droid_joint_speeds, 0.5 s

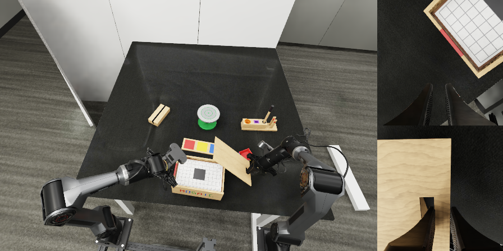R joints -4 99 -56 33 69 -13, 259 -241 83, -19 55 -81, -26 -83 -50, 16. L joints -55 76 -57 21 64 -19, 201 132 198, 36 -2 -93, -69 -68 -25, 13. Camera -137 33 999, 57 2 -82, 6 -100 2

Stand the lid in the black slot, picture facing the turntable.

[0.00, 0.00, 0.00, 0.00, 0.00, 0.01, 1.00, -0.21, -0.09, 0.11, 0.56, -0.29, 0.53, 0.88]
